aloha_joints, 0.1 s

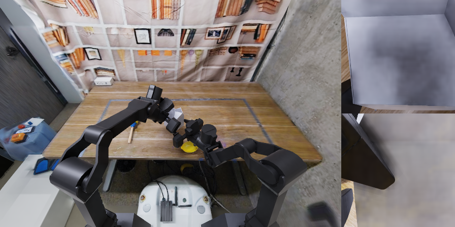R joints 24 112 40 65 -17 -2, 419 -7 122, 75 65 -11, 66 -75 0, 86. L joints -20 106 84 -31 18 21, 433 36 147, 43 -48 -76, -74 -67 2, 70. Camera -3 30 641, 70 1 -72, 0 -100 -1
[-0.347, 1.853, 1.465, -0.549, 0.315, 0.371, 0.81, 0.422, 1.947, 0.691, 1.143, -0.296, -0.026, 1.00]

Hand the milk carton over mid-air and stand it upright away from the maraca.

[-0.347, 1.853, 1.465, -0.549, 0.315, 0.371, 0.63, 0.427, 1.962, 0.711, 1.137, -0.287, -0.020, 1.00]
